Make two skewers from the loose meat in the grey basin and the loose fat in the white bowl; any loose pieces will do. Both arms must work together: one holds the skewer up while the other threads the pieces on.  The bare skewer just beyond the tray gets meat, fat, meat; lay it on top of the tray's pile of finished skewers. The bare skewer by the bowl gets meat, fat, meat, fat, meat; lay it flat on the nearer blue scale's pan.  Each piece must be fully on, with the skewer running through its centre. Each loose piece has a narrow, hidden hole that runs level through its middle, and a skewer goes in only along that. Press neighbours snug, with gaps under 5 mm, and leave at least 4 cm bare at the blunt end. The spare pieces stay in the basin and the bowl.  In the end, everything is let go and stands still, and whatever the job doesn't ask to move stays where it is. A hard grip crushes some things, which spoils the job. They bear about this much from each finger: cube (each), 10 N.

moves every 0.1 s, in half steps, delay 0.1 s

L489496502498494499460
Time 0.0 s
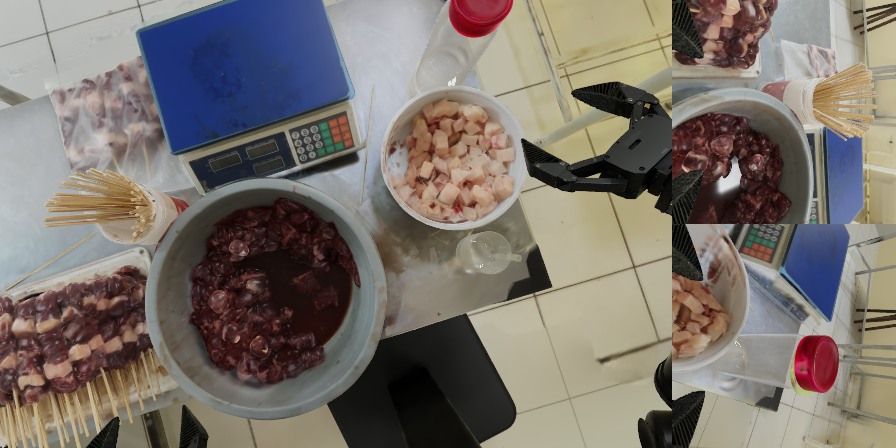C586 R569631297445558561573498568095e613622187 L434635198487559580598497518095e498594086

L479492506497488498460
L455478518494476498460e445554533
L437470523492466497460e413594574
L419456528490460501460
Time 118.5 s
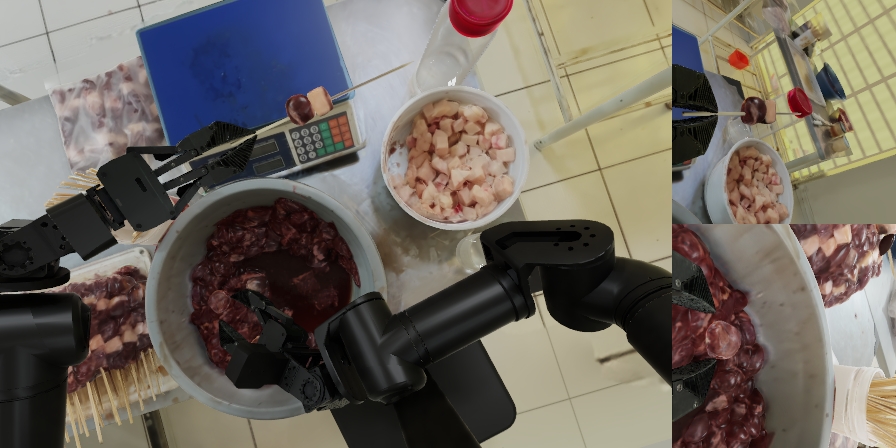C586 R448670222425558532540501592044e572615238 L474613284577535553538542418003e425594163

R476510515502500501495
R483504511502500501494
R490502508502500501494
R494500506502500501494
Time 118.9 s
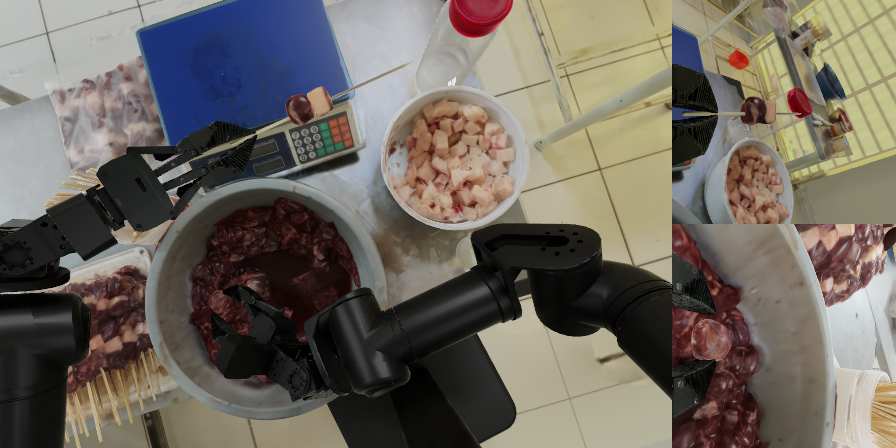C586 R444673224425558532540500592039e569615236 L474613284577535553538542418003e425594163

R497498505502502501494
R498496503500500500494
R498498503500500500494
R498496503499500502495
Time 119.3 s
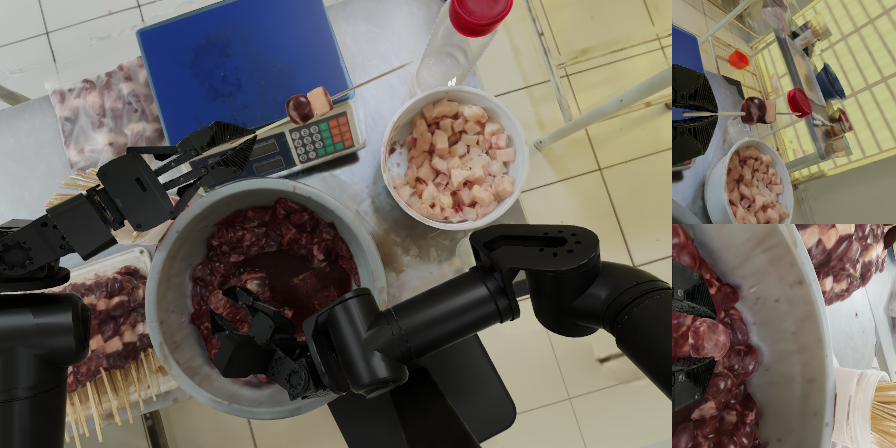C586 R444673224425558533540500592032e569615236 L474613284577535553538542418003e425594163

R498496503
R499498504
hold
R499494502
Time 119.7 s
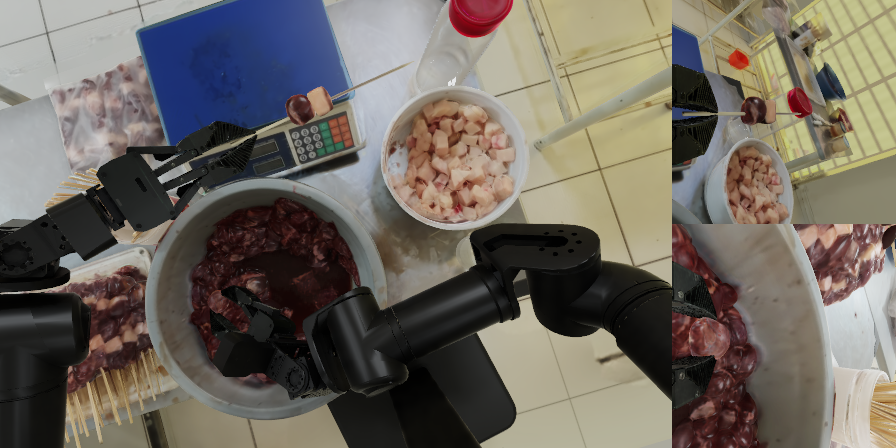C586 R444672225425557533540501592031e569615236 L474613284577535553538542418003e425594163

R500490500
R501476506
R499464512502498501500
R495438526504496505500
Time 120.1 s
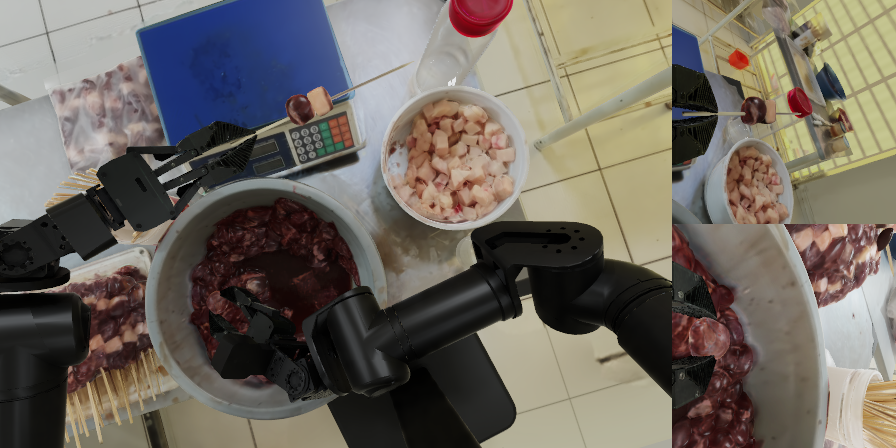C586 R444669225424557532540501592031e569614238 L474613284577535553538542418003e425594163

R497424534503496507500
R499410545503494509500
R503408550503492509500
R525422560506490509500
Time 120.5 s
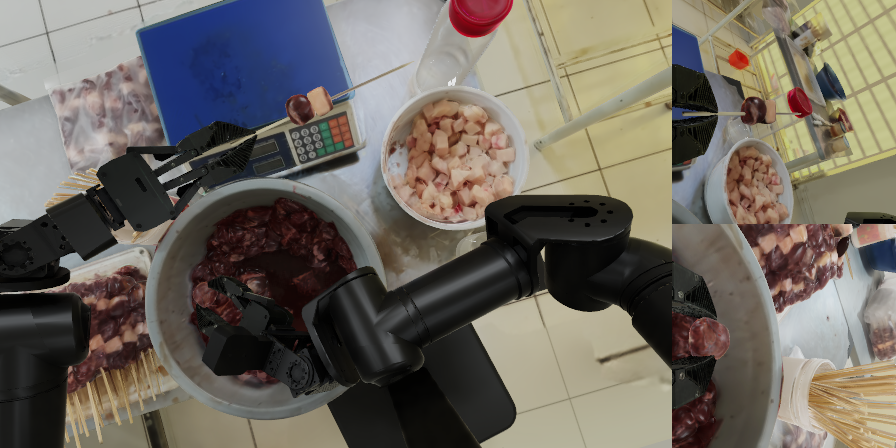C586 R444654231420553529535501594031e573609246 L474613284577535553538542418003e425594163

R546434564507490507500
R578460574509488504500
R595470577511486505500
R610482585512488503500
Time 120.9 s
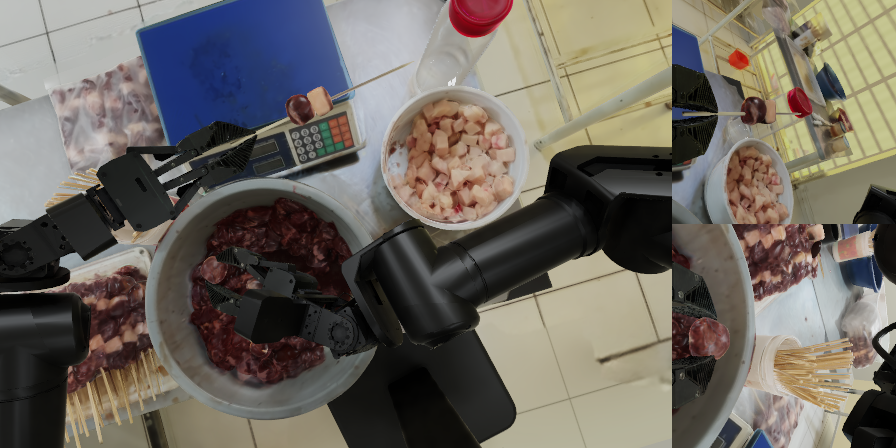C586 R454642242415547523526499597031e588600256 L474613284577535553538542418003e425594163

R613484580512488503500e633422528
R616486579513488502500e630418514
R614486581513486502500
R613486582511488502500
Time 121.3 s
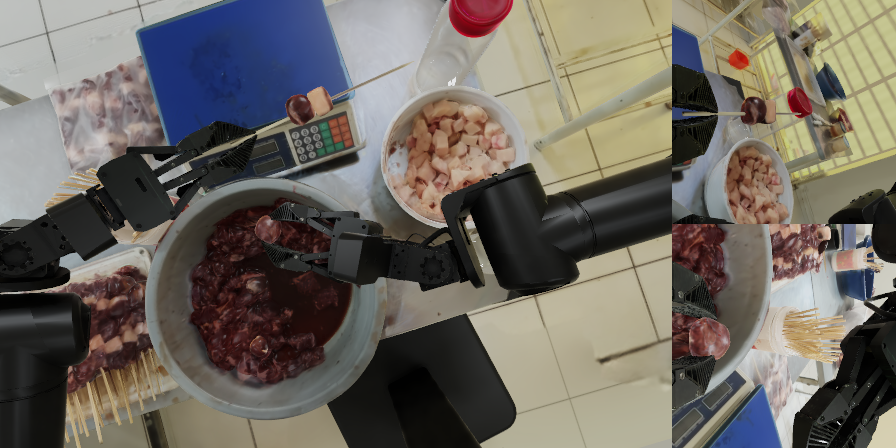C586 R475637257411541517514491599031e614586261 L474613284577535553538542418003e425594163

R616488582512490501500
R617488580512488501500
R616488582511488502500
R616490586511490502500
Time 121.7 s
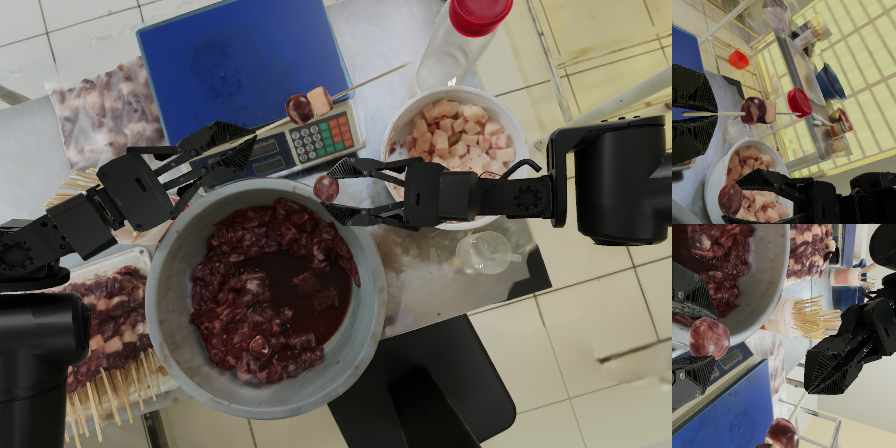C586 R497632271408537509503484599031e634573255 L474613284577535553538542418003e425594163

R616492582512490501500
R611490583513488499500
R603484583514486497500
R583474589519482493500
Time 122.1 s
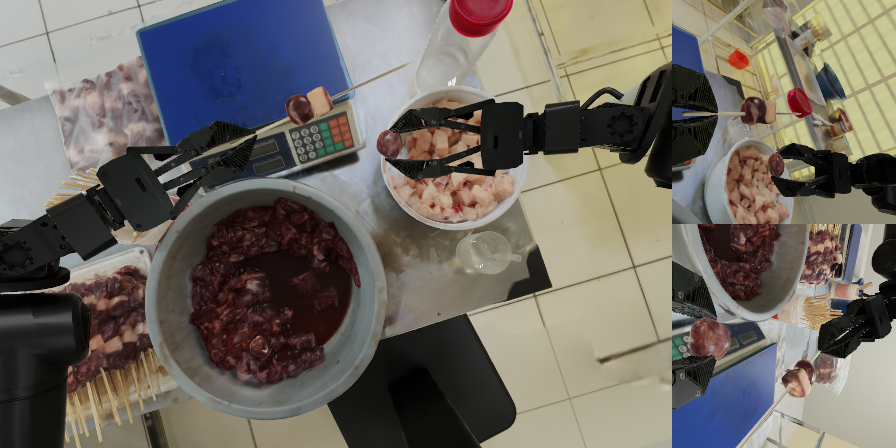C586 R519629286406535500492476597031e643564249 L474613284577535553538542418003e425594163

R566466592522476488500
R540454591526474486500
R522450589527474484500
R502452566521480490500
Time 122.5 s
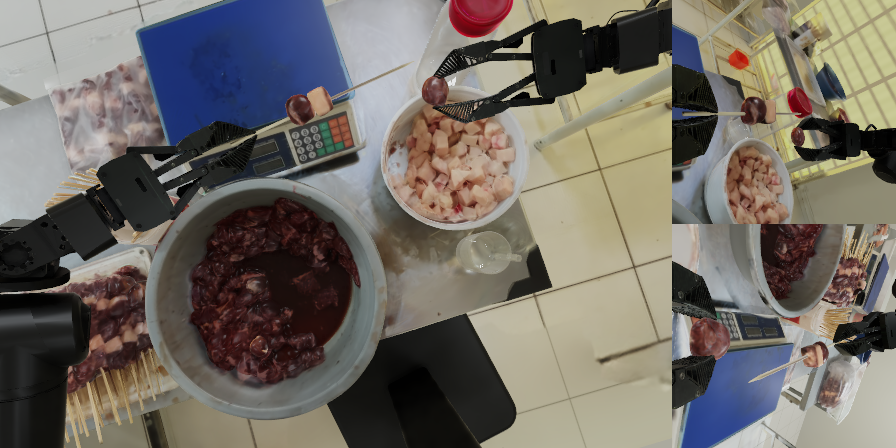C586 R532623302412546489470464589031e642563251 L474613284577535553538542418003e425594163

R490458551515488496500
R486474524507492497500
R486482514e487490513
R491492503e493490507
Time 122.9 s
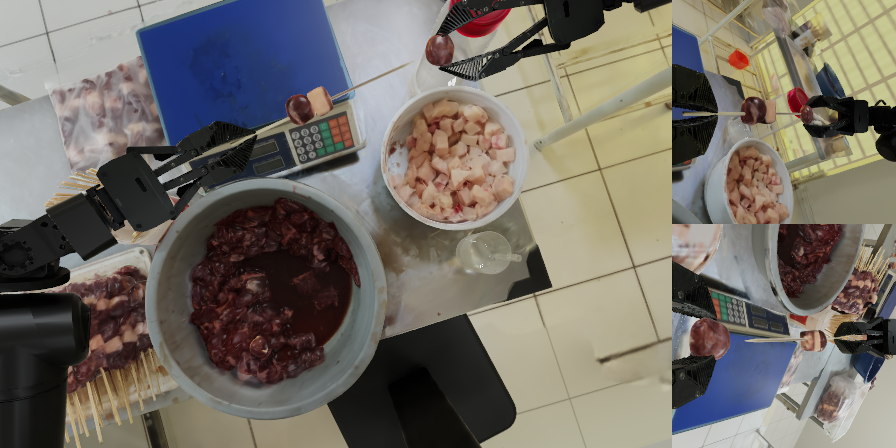C586 R531616311415550485461459582031e637563255 L474613284577535553538542418003e425594163

R496496502
R497496501
hold
hold
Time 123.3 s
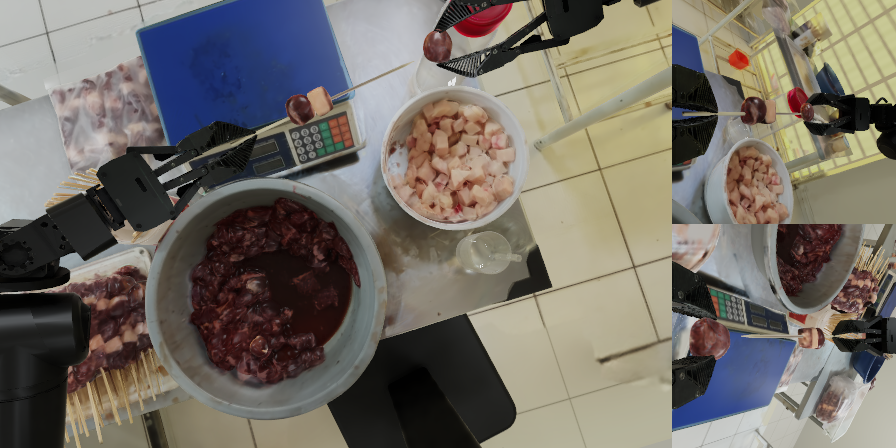C586 R531615311415550485461458582031e636562256 L474613284577535553538542418003e425594163

R498500499
R497498498501500498500
R493498493
R491496492501502498500
R489498491
R485498490
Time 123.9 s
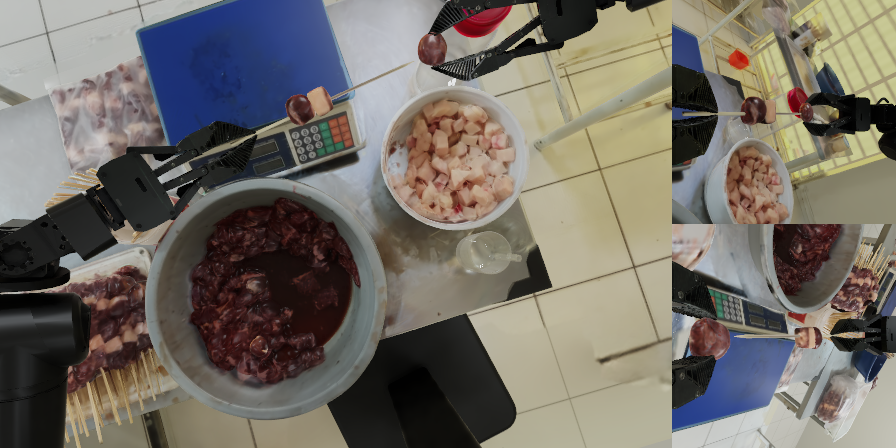C586 R529615310415551486462459583031e637561256 L474613284577535553538542418003e425594163

R482498491
R482500491
R477500487
R476500486
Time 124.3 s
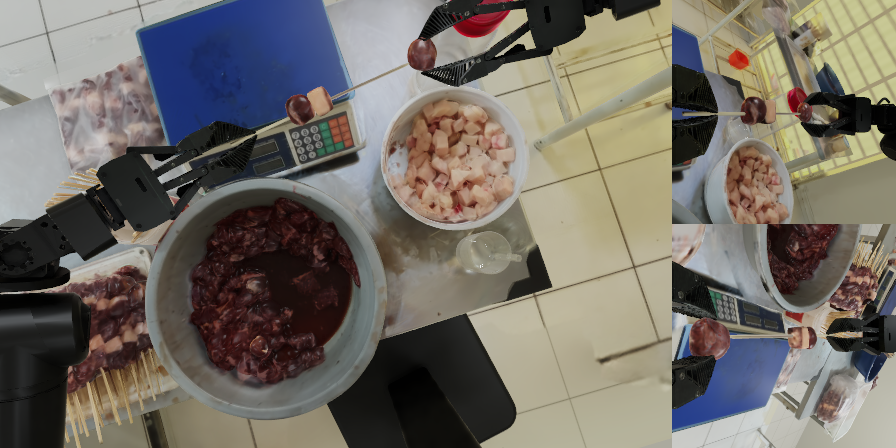C586 R525615308415551487462459583031e636561256 L474613284577535553538542418003e425594163

R466500482
R461500479
R454500475
R448498473
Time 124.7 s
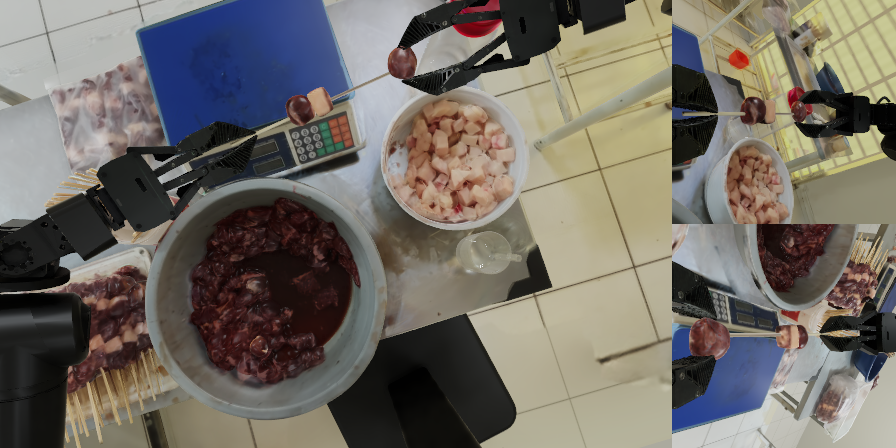C586 R518615305415551487462459583031e635561257 L474613284577535553538542418003e425594163

R445498471
R443498470
R445498471
R447498472
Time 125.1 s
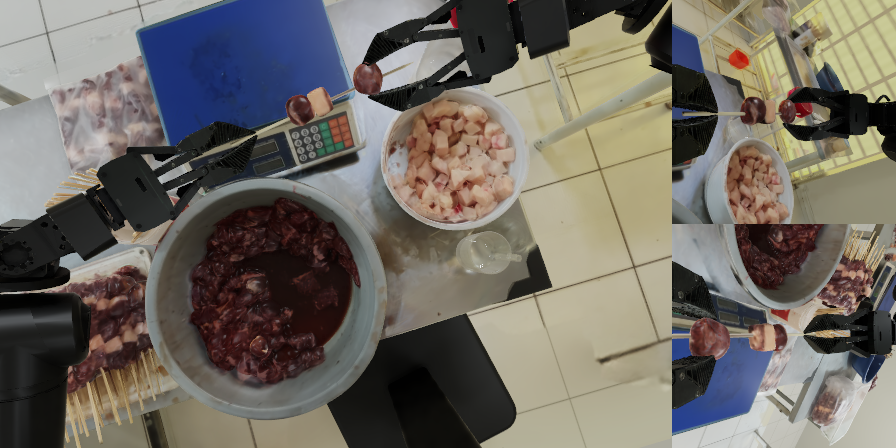C586 R507615300415551487462459583031e631562260 L474613284577535553538542418003e425594163

R456500476
R464500478
R477500485
R485500490
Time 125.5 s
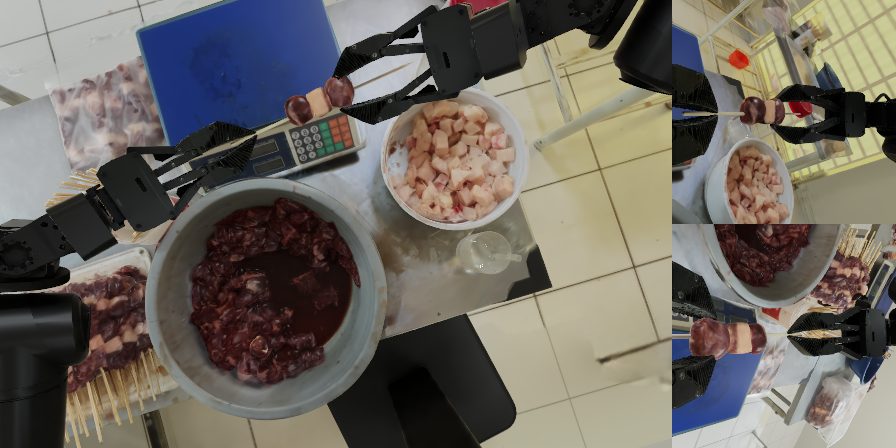C586 R499615296415551487462459583031e628563262 L474613284577535553538542418003e425594163

R493500493
R496500495
R498500496
R499500494
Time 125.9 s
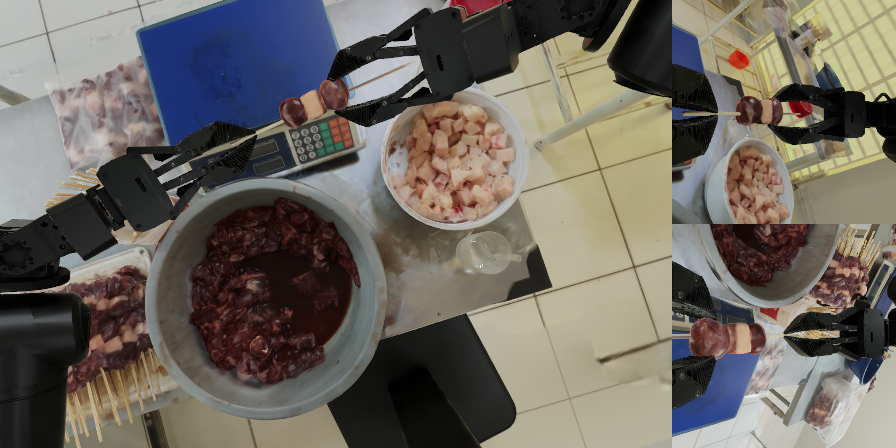C586 R498615296415551487462458583031e627563263 L474613284577535553538542418002e425594163

R501500496
R499500497
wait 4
R499500497501500498515
R499500497501500498515
R500500500500500500511
R503502507
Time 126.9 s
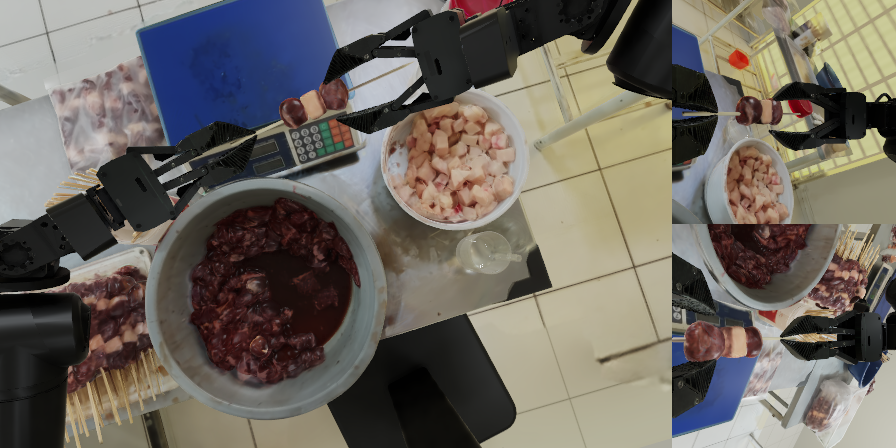C586 R498614294415552486461458582042e627563263 L474613284577535553538542418003e425594163

R502502504
R501502503
hold
hold
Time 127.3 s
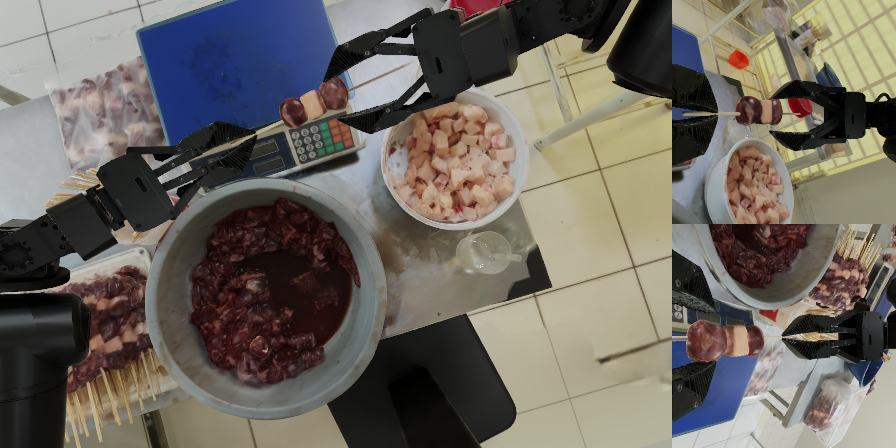C586 R498615295415552487461458582044e627563263 L474613284577535553538542418003e425594163

hold
R504498501
R509494501
R527486503
R540476505501498498500
R556480506506492494500
R565486500508486491500
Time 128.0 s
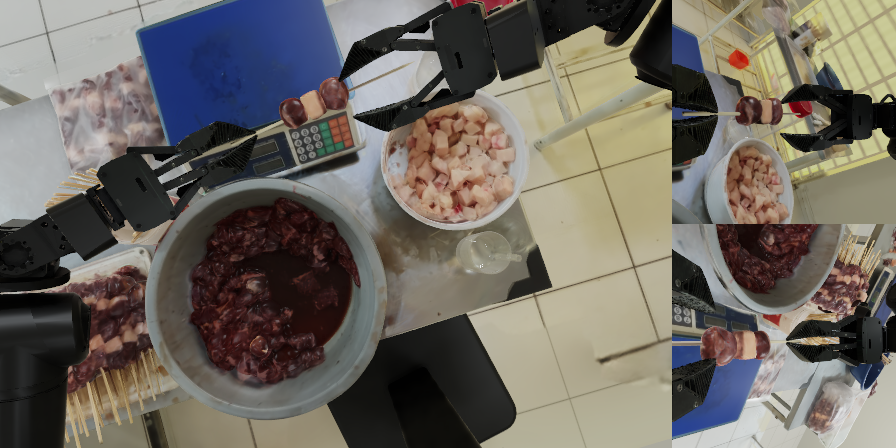C586 R504613295417553485459459581044e630561261 L474613284577535553538542418003e425594163

R574508494511476483500
R577522489516468479500
R577530486518466476500
R577536481518464473500
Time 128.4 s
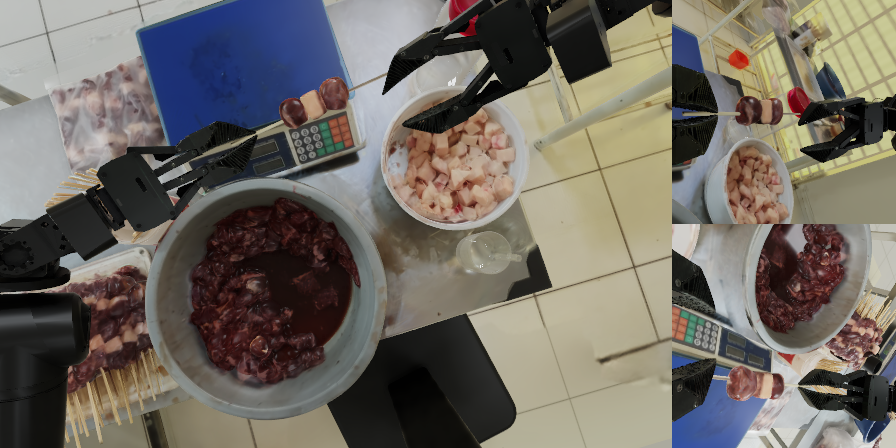C586 R519615291429565474438459566044e634559259 L474613284577535553538542418003e425594163

R575534480517462475500
R575536480517462475500
R573544481517464475500
R570548482517466475500
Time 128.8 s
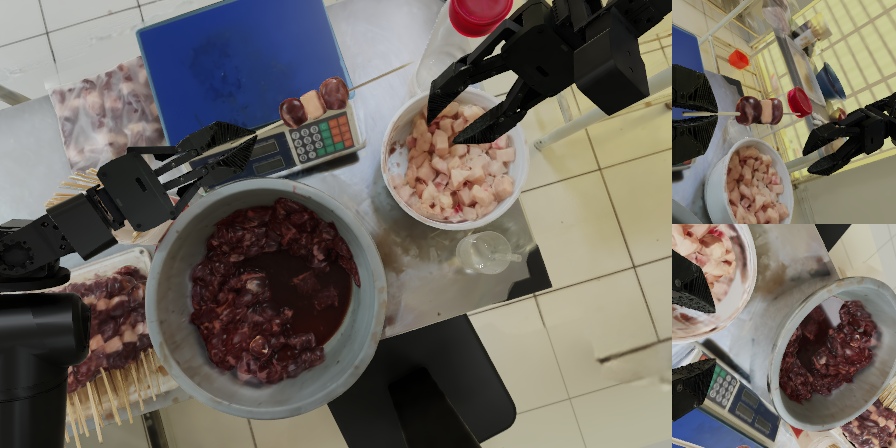C586 R536624287452581466415466540044e634558259 L474613284577535553538542418003e425594163

R568560480515470474500
R565568478512472474500
R564576475510474473500
R564580475510474473500
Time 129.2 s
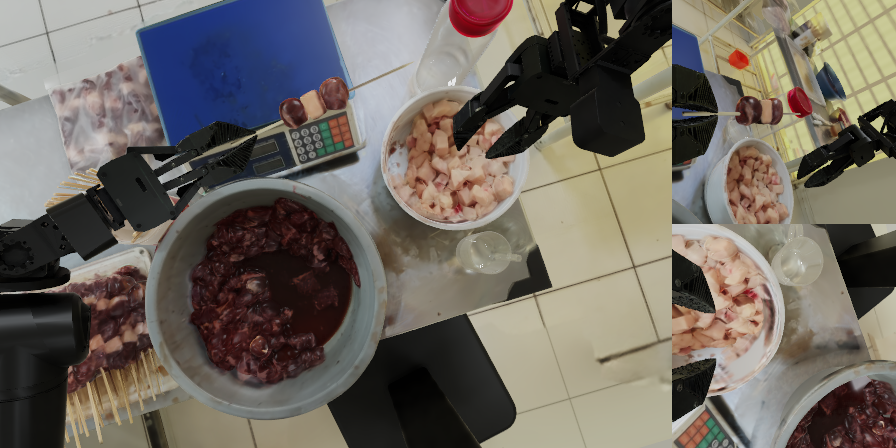C586 R550637283477592468403481517044e633559259 L474613284577535553538542418003e425594163

R557572475508476477500
R552566477507480478500
R535548483504484483500e491500506
R524530485502490489500e491496506
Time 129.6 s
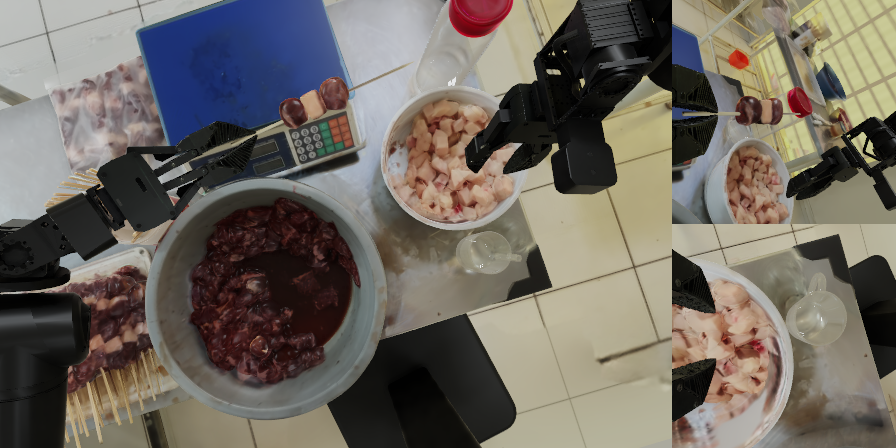C586 R562651279497596472400497500044e632561260 L474613284577535553538542418003e425594163

R510510499503496495500
hold
hold
hold
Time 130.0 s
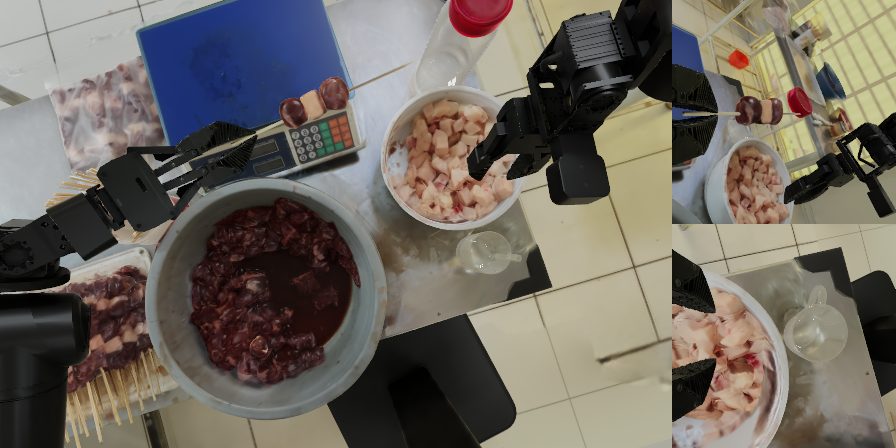C586 R564654278501596473400501497044e631561260 L474613284577535553538542418003e425594163

hold
R499508497500500500495
R501516496500500500495
R501532491500498500495
R501544488
R500548486
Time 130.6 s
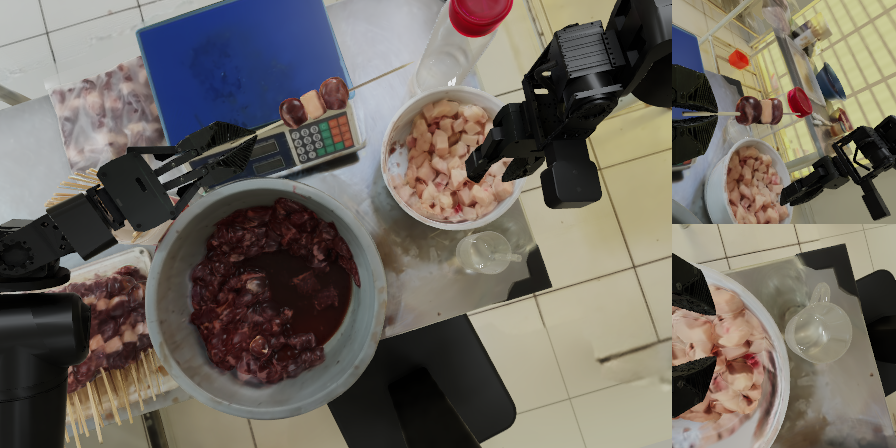C586 R564658277501597474400500496040e631562261 L474613284577535553538542418003e425594163

R502546487
R502536487498500499495
R502528489498500499495
R500518493500500500494
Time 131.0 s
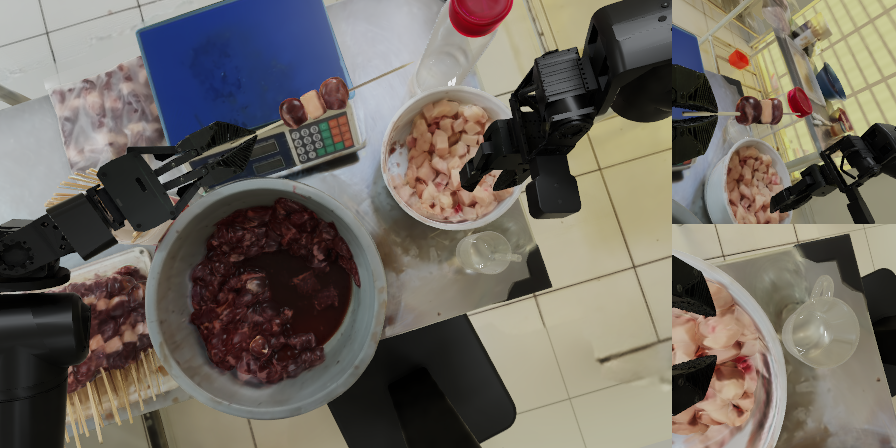C586 R564666275502596474400501496037e629565261 L474613284577535553538542418003e425594163

R501512496500500500494
R499504497500500500494
R501502498500500500494
R500502500500500500494
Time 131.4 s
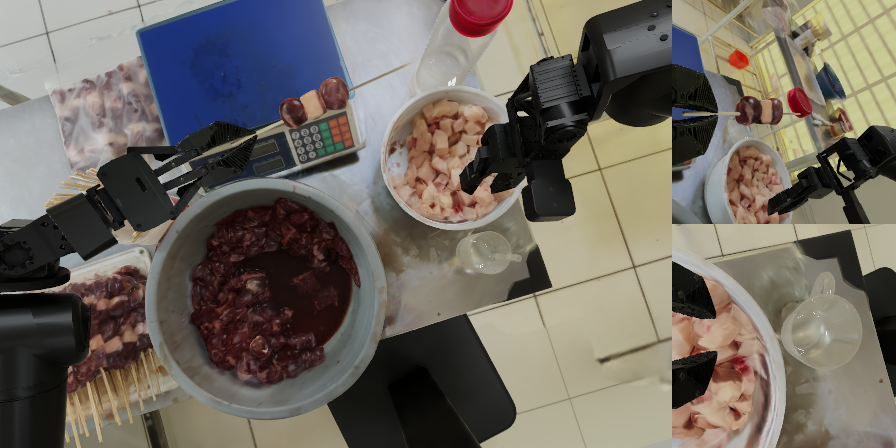C586 R564668274502597474400501496030e629565261 L474613284577535553538542418003e425594163

R500502500500500500494
R501502498500500500495
hold
hold
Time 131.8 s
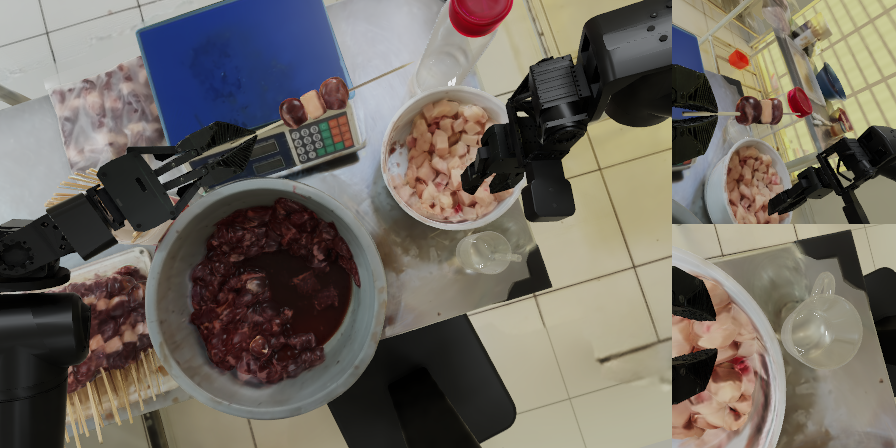C586 R564668274502597474400501496026e629565261 L474613284577535553538542418003e425594163

R500496500
R500492500500500500507
R500474500501504503500
R499458502501510506500
R496434509506520509500
R492418512510528514500
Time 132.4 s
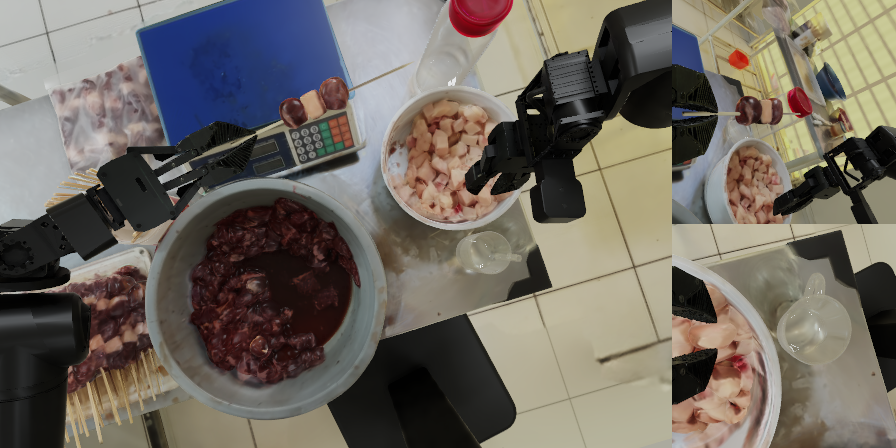C586 R564663274498597474400499502026e633563259 L474613284577535553538542418003e425594163

R482414524511536517500
R474418536512542518500
R461426551512544518500
R454434558511546517500
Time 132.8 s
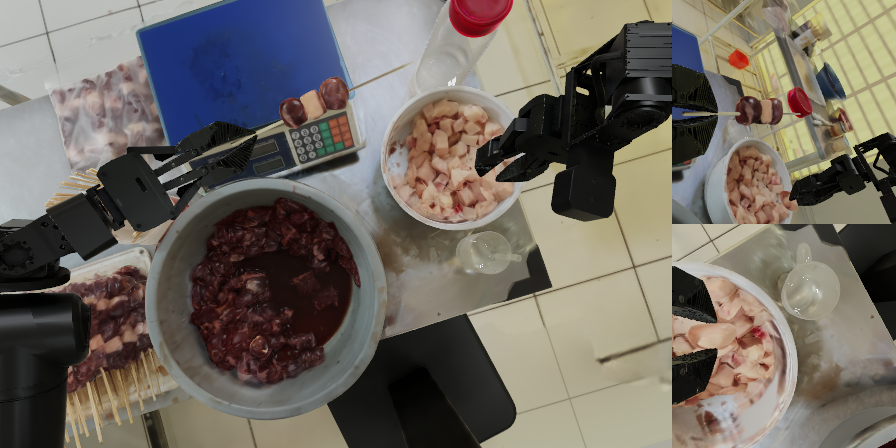C586 R560647279482597484405487529026e642557251 L474613284577535553538542418003e425594163

R449438562511546517500
R449438559511544517500
R449438559511546517500
R446438560511546517500
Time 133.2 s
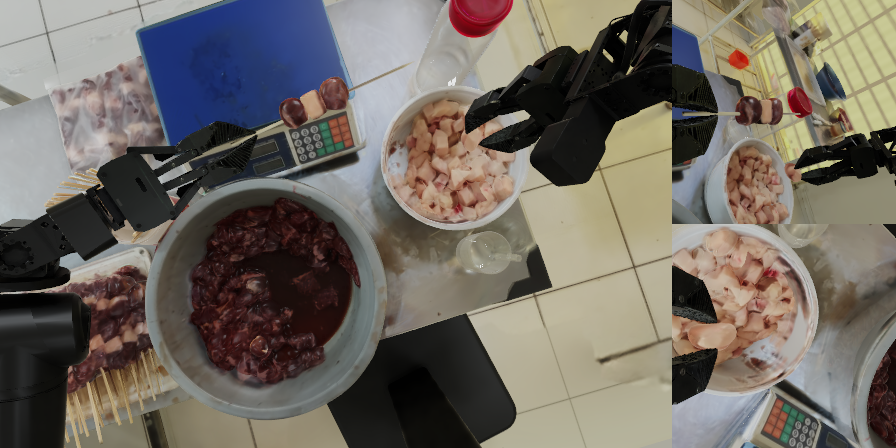C586 R550636292468595500423474559026e643555250 L474613284577535553538542418003e425594163

R445438557509544516500
R444438556509542516500
R445440550509534516500
R446444541507526512500
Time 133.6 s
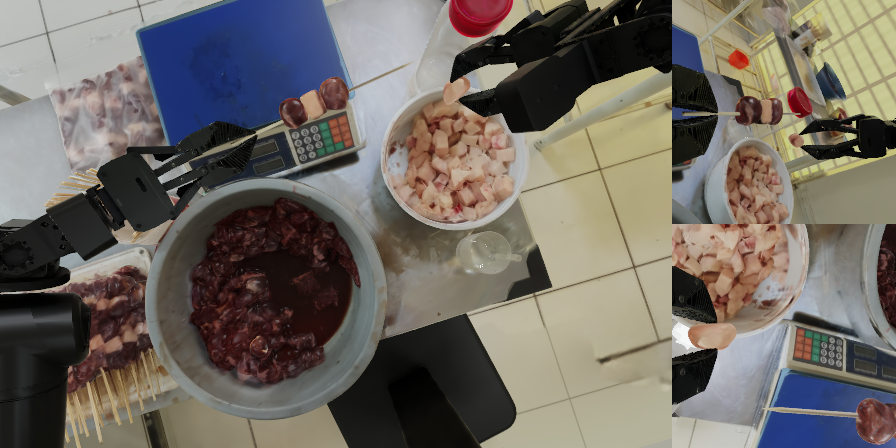C586 R540624305461590518451463579026e639554254 L474613284577535553538542418003e425594163

R457452529504516508500
R461458520504506505500e470484523
R476470515e480484516
R483478511
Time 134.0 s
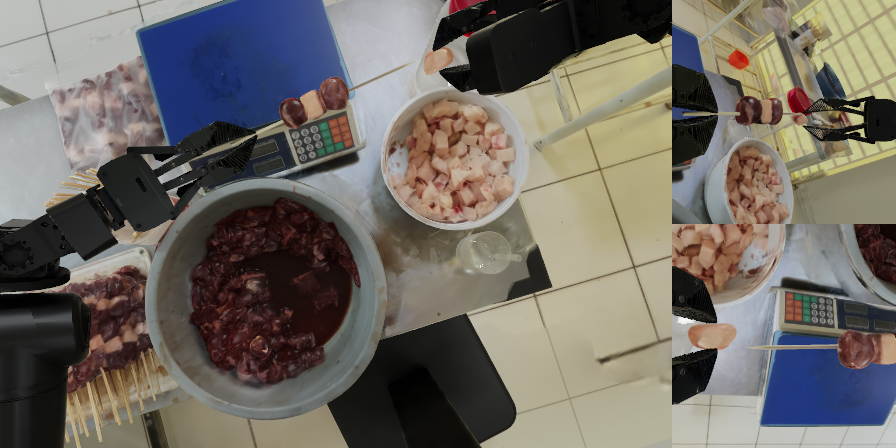C586 R533617310459588525461459582026e634552259 L474613284577535553538542418003e425594163

R493488503
R498496499
hold
hold
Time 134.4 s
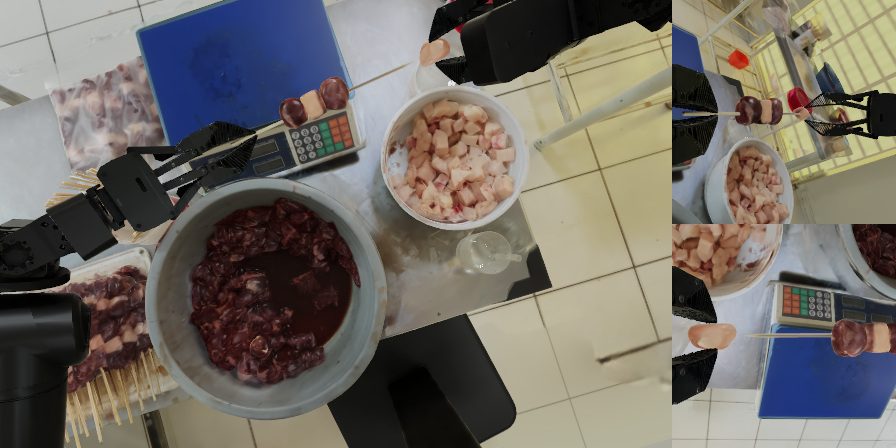C586 R532615311459588525461458582026e632551260 L474613284577535553538542418003e425594163

R497498498
R495498497
R489498495
R486498493
R479496491
R478496490
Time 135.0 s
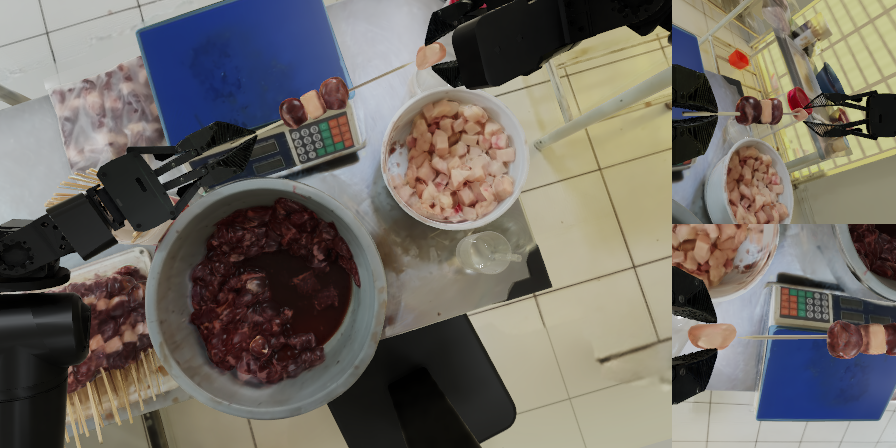C586 R530615310460588525462459583026e631551261 L474613284577535553538542418003e425594163

R476496489
R476496489
R472496488
R468496486
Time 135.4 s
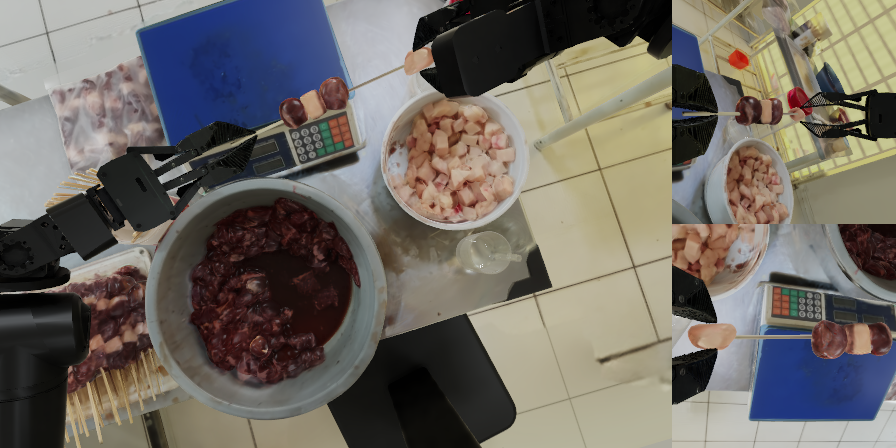C586 R526615308460588525462459583026e627552264 L474613284577535553538542418003e425594163

R462496482
R457498478
R448498473
R444498472
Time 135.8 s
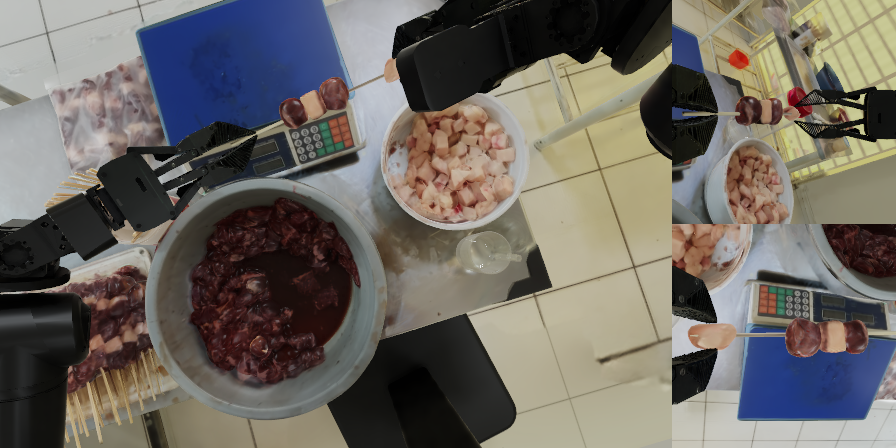C586 R519615305460588526462458583026e621552267 L474613284577535553538542418002e425594163

R441498470
R442498471
R452498475
R461498479
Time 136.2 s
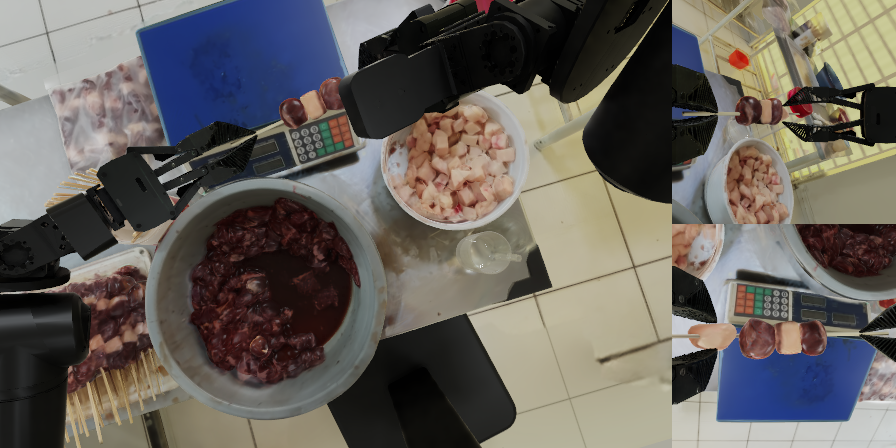C586 R509615300460588526462458582026e611553271 L474613284577535553538542418002e425594163

R474498485
R483498489e485490504
R488498492e492488502
R493498496
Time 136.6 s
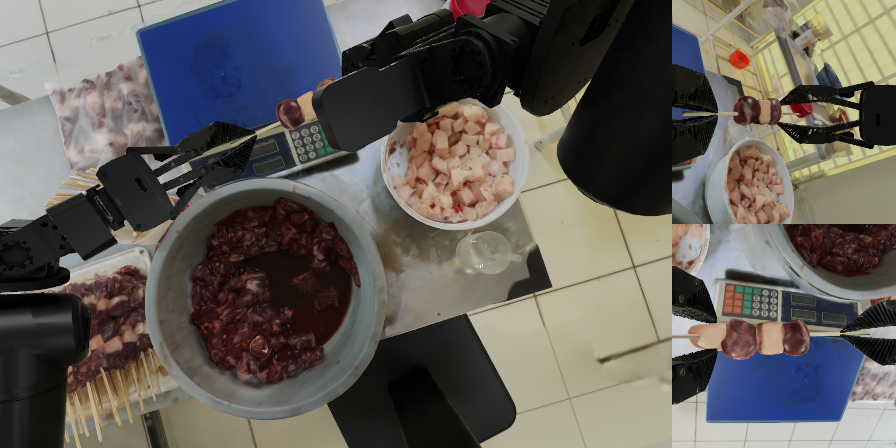C586 R505615299460588526462458583026e607553273 L474613284577535553538542418002e425594163

R495498497
R496498495
R498498496
R498500496
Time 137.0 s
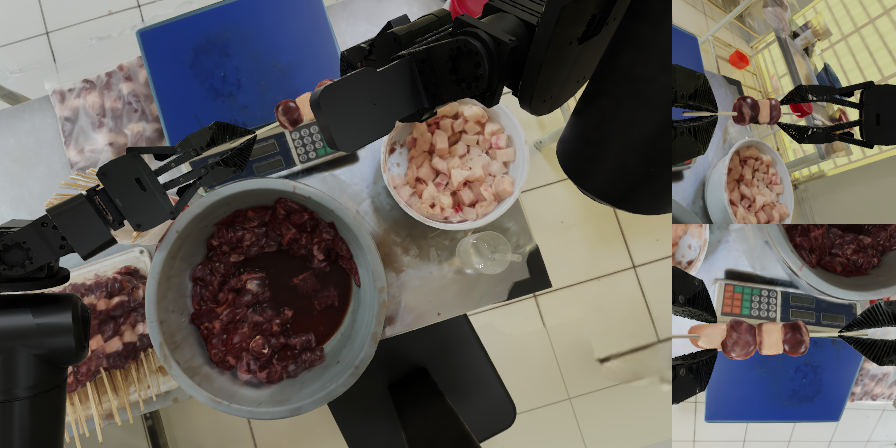C586 R504614298459588526462458582026e606552273 L474613284577535553538542418002e425594163

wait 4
R498500499499502502514
R498500499499502502514
R502500501500500500511
R503498507501502498505
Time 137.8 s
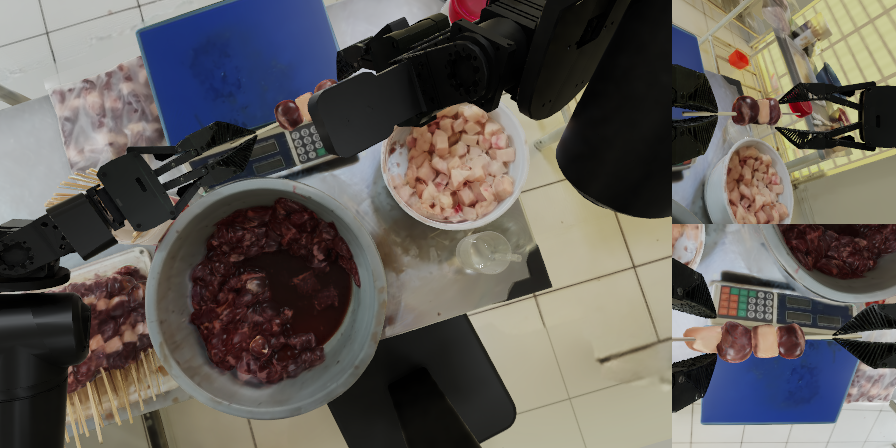C586 R503614297459588525462459583036e606552273 L474613284577535553538542418003e425594163

R503498507
hold
hold
hold
